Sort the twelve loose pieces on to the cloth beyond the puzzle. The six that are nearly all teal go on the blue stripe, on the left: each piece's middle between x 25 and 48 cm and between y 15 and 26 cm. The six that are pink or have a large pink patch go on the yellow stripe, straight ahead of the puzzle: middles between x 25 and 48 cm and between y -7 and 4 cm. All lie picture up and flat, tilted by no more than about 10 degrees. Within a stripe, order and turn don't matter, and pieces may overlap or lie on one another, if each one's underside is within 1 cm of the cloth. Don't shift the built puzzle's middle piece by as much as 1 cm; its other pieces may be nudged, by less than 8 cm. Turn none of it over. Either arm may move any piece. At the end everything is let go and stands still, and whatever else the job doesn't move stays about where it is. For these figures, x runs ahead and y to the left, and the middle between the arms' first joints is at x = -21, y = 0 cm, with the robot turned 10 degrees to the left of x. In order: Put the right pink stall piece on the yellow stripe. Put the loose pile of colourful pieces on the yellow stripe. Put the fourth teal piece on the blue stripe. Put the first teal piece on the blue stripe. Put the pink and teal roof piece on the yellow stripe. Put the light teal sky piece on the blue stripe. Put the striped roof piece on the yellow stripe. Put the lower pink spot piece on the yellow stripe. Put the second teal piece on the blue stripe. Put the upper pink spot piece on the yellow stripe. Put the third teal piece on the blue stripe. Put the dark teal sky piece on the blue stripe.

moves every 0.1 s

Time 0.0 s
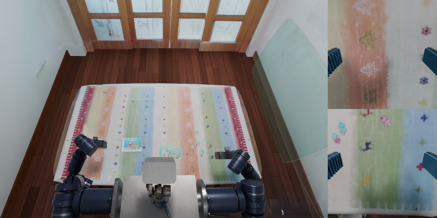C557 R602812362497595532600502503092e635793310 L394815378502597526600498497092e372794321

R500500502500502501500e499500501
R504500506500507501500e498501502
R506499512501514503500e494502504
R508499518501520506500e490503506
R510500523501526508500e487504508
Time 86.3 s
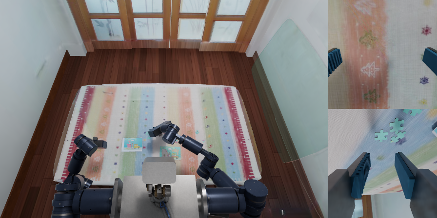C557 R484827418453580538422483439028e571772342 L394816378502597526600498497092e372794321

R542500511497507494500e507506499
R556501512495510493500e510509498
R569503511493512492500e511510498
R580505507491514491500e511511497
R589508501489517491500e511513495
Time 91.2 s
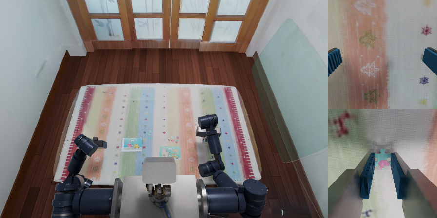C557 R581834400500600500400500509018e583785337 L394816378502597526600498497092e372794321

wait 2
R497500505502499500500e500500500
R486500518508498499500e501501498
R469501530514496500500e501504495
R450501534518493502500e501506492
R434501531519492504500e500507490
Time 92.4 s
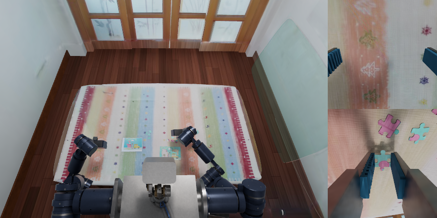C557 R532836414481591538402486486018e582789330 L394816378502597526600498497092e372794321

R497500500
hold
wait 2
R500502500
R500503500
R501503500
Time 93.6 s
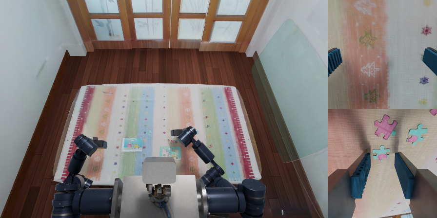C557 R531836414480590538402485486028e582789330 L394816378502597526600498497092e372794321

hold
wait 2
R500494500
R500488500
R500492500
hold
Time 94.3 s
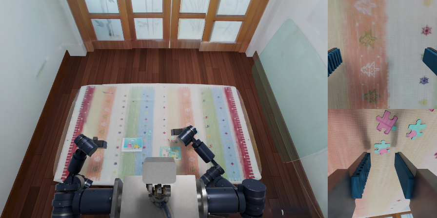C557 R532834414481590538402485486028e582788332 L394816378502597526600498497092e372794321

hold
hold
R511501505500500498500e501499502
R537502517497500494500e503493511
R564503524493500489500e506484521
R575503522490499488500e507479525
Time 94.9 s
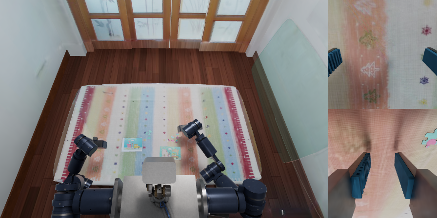C557 R550835421491594532401495485028e583785337 L394816378502597526600498497092e372794321

R568502513488496491500e507478525
R550500504489495495500e506480520
R529499500492497498500e503487513
R511499499497499500500e501494505
hold
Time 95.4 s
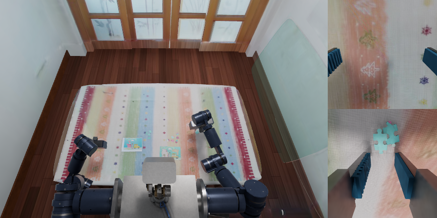C557 R569836423497598518402500480027e586778344 L394816378502597526600498497092e372794321

hold
hold
hold
R500501500500500500472
R500503499500500500472
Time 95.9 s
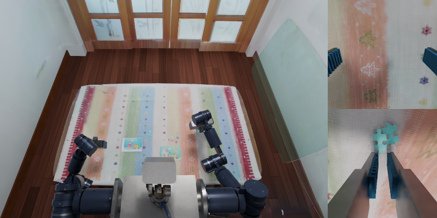C557 R569836423497598518402500480005e586778344 L394816378502597526600498497092e372794321

R500503499500500500490
R501502499
R501501500
R500502500
R500503499
R500503499
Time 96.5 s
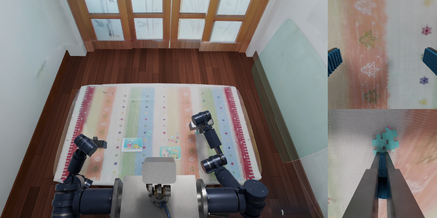C557 R569838422497598517402500480000e586779344 L394816378502597526600498497092e372794321

R500503499
R500502500
R500502500
R500502500
R500503500
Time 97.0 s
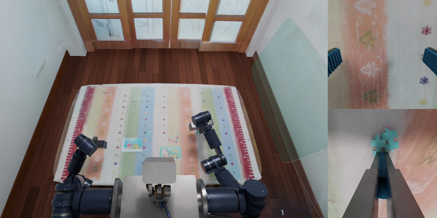C557 R569838422496598518402500480000e586779343 L394816378502597526600498497092e372794321

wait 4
R500501500
R500502500
hold
hold
R502501499
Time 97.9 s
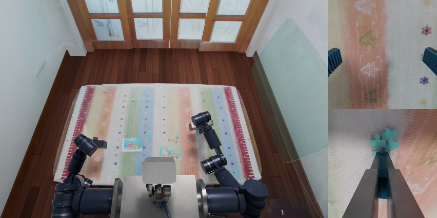C557 R569839423496598518402500480000e586779343 L394816378502597526600498497092e372794321

R504501498
R507500496
R510500494
R511502492
R510502493
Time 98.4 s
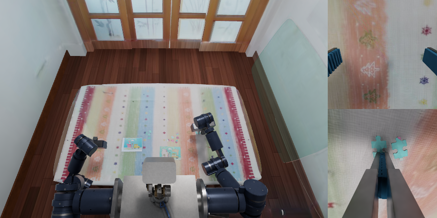C557 R572839420496598519402500479000e588782341 L394816378502597526600498497092e372794321

R507501495
R507500496
R507501496
R507501495
R505501497
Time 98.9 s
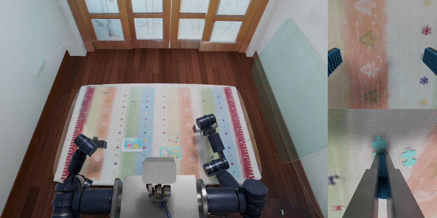C557 R576839418496598519402500479000e590784339 L394816378502597526600498497092e372794321

R505501497
R505500497
R505501496
R505501496
R504501498
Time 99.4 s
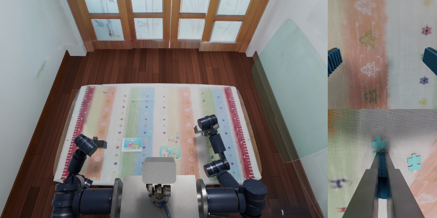C557 R578839417496598519402500479000e591785338 L394816378502597526600498497092e372794321

R502497499
R501493499
R500490500500500500525
R500488500500500500525
R500492500500500500513
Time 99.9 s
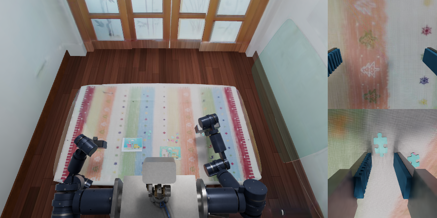C557 R579836416496598518402500480025e591784339 L394816378502597526600498497092e372794321

R500498500
hold
hold
R501501500498500499500e498497503
R504503500495499498500e494490509
R505505498492497498500e490484514
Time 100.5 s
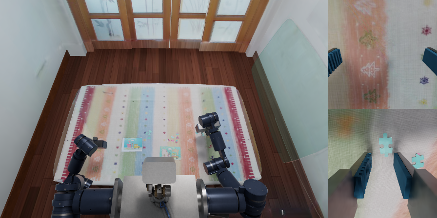C557 R581836416498599513402501479025e590782341 L394816378502597526600498497092e372794321

R502505495489495498500e487479517
R498503493489495498500e488479516
R497501495493496498500e492485511
R498500498497498499500e496494504
hold
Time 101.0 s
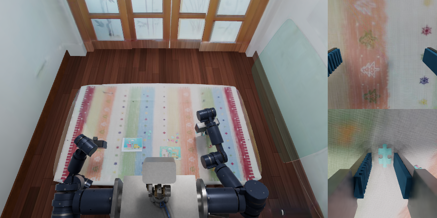C557 R581838414500600501404501473025e586775347 L394816378502597526600498497092e372794321

hold
hold
hold
R500501500
R499502499
R499502499
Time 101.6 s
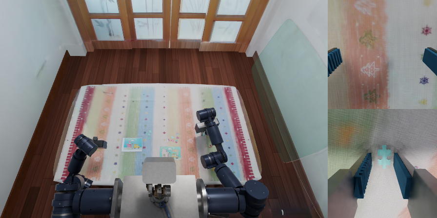C557 R581838414501600500404501472025e586775347 L394816378502597526600498497092e372794321

R499502499
R499502500
R499503499
R499502499
R500502500
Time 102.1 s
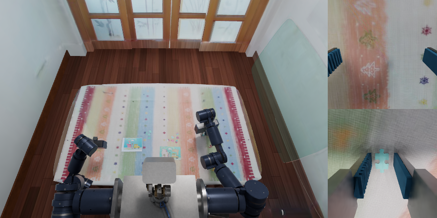C557 R580839413501600500404500472025e585776346 L394816378502597526600498497092e372794321

R500502500
R500502500
R500503500
hold
Re505500500
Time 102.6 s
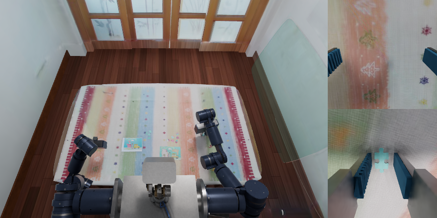C557 R580840413501600500404501472025e585776346 L394816378502597526600498497092e372794321

Re505500500
hold
hold
hold
hold
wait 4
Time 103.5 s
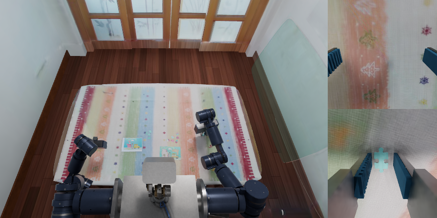C557 R580840413501600500404501472025e586776346 L394816378502597526600498497092e372794321

R500500500500500500485
R500500500500499500485
R500500500500499500495
hold
hold
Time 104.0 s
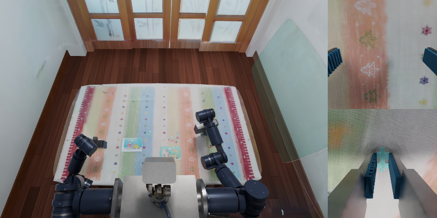C557 R579840413500600500404500471014e586776346 L394816378502597526600498497092e372794321

hold
R500495500
R500489500
R500487500
R500486500
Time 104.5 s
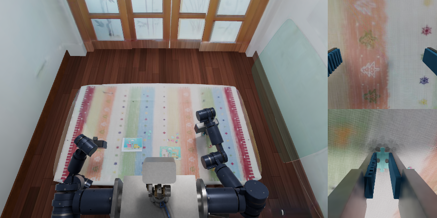C557 R579836413500600500404500471014e586775347 L394816378502597526600498497092e372794321

R500492500
R499498500
hold
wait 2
R499499502501500500500e500500500
R496499508503500498500e499500499
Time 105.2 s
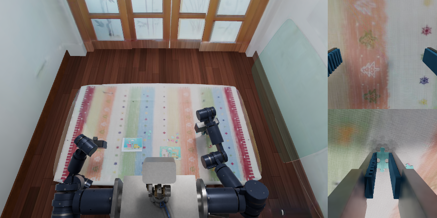C557 R579834414501600501404501471013e586775347 L394816378502597526600498497092e372794321

R492499514506499497500e497500499
R486498520510498496500e496502497
R479497525512498495500e494502496
R471496527514496495500e492501496
R462494529516494496500e490503494
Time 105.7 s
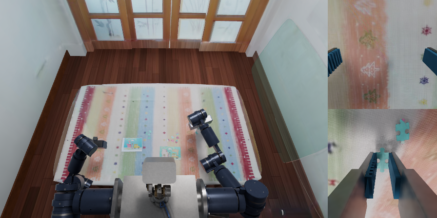C557 R569833426508597522406515469013e583775345 L394816378502597526600498497092e372794321

R452495527517492497500e489503494
R442494524518491498500e488502493
R432494517517489500500e487502493
R423495509516487502500e486502492
R416497500515486504500e485502491
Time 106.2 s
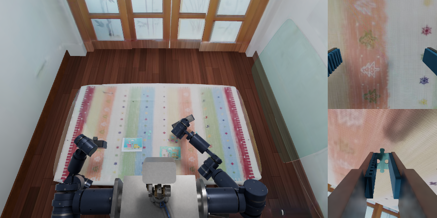C557 R534829436501585553413526459013e576776341 L394816378502597526600498497092e372794321

R413500490513485505500e484502491
R413503480510484505500e484502490
R416506472508483506500e485502490
R421508465506484507500e487503490
R431509461504486506500e488503491
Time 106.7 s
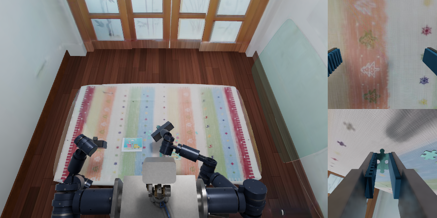C557 R490831423474574563424525440013e569777337 L394816378502597526600498497092e372794321

R441509462503487505500e489502492
R453509466501489504500e492502493
R467507473500492503500e494501495
R482504484500496502500e497501497
R494502494e499501499
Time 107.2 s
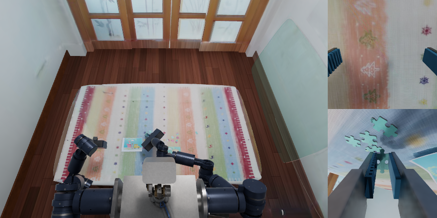C557 R472834409461570560432522430013e565778334 L394816378502597526600498497092e372794321

hold
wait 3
R500503500
R500506500
R499503499500500500510
R499501499500500500510
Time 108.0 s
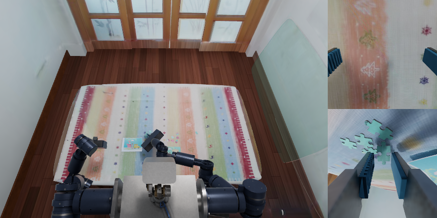C557 R471835409461570559432521430021e565778333 L394816378502597526600498497092e372794321

hold
hold
hold
hold
R500494500
R500488500
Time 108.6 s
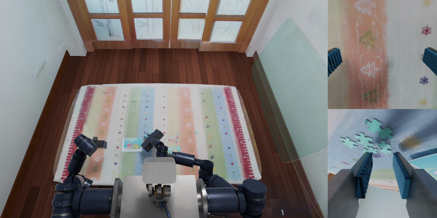C557 R471834409461570559432521430023e565778334 L394816378502597526600498497092e372794321

R500492500
R500491500e505493509
R501488500e505492511
R502492502
R500492501
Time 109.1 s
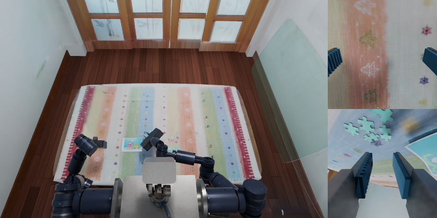C557 R470829408460570559432521430023e566775337 L394816378502597526600498497092e372794321

R500488500
R500492500
R500498500
hold
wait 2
R505499505e501500501
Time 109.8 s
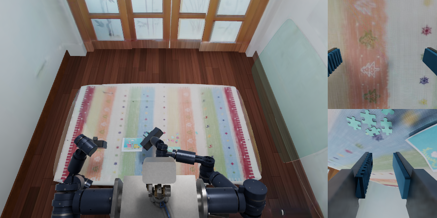C557 R471826409460570559432521430023e567774338 L394816378502597526600498497092e372794321

R517498515500503498500e503499503
R535497529499508495500e505497505
R551496539498511494500e507496507
R566497543496513493500e511496509
R579499542494514491500e513496510
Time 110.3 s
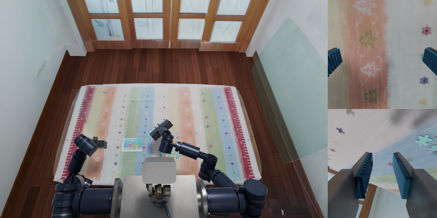C557 R495825426478576561424526441023e570773341 L394816378502597526600498497092e372794321

R587502536492515491500e514495510
R591506526488515492500e515495510
R591509514485514493500e515494511
R585512501483512494500e515495510
R577515490481510496500e514495509
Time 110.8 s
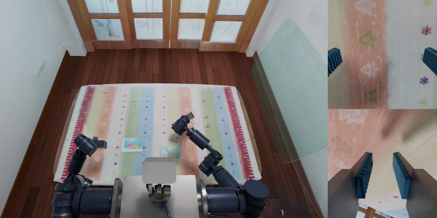C557 R542830435503591541415525453023e578770346 L394816378502597526600498497092e372794321

R565516481480508499500e513495509
R552514474480505501500e512495508
R539512471481503503500e510496507
R528510471483502504500e508496506
R519507474486500504500e507497504
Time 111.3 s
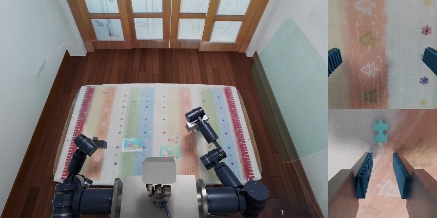C557 R565837421503600508412506453023e583768350 L394816378502597526600498497092e372794321

R512504481490500504500e505498503
R506502489494500502500e503499502
R502500496e501499501
hold
hold
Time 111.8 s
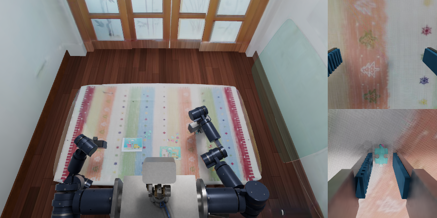C557 R568838417500600500412500453023e584768351 L394816378502597526600498497092e372794321

hold
hold
R500501500
R501502500
R501503499
R501502499
R501503499
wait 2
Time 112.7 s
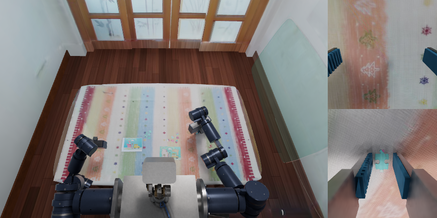C557 R568839416500600499412500453023e585768350 L394816378502597526600498497092e372794321

R500502500
R500503500
R500502500
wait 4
R500501500
R500502500
hold
hold
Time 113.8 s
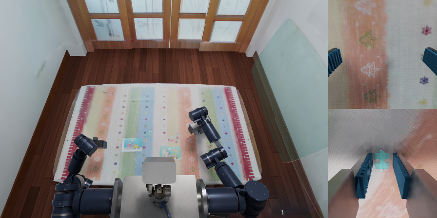C557 R568840417500600500412500453023e585768350 L394816378502597526600498497092e372794321

R500500500500500500487
R500500501500500500487
R503500501500501500495
R501498500
hold
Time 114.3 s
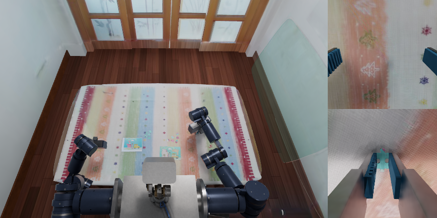C557 R568840417500600500412500453014e585768350 L394816378502597526600498497092e372794321

hold
R500495500
R501490500
R500487500
R500486500
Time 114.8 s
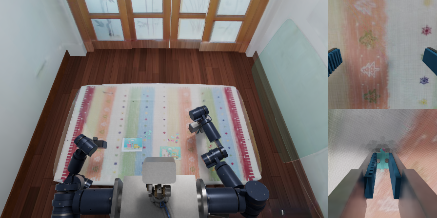C557 R568836417501600500412500453014e585768351 L394816378502597526600498497092e372794321

R500492500
R500498500
hold
hold
R500500503501501499500e500501500
R500501509505502498500e499502499
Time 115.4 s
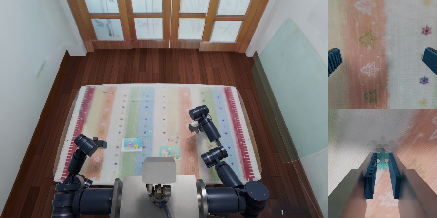C557 R568834417501600501411502454014e585768351 L394816378502597526600498497092e372794321

R499501518509504496500e498504497
R496502526513506494500e495503497
R491500534517506493500e494503496
R484498538520505493500e492504494
R474495539523503495500e491506493
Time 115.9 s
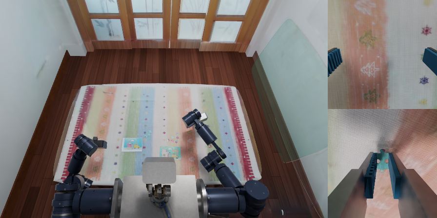C557 R566834432513596526408521467013e583769349 L394816378502597526600498497092e372794321

R462492537524500498500e491508491
R448491532524497501500e490508490
R435491524524494504500e489509490
R424493512521491507500e489509489
R416497500518488509500e488509489
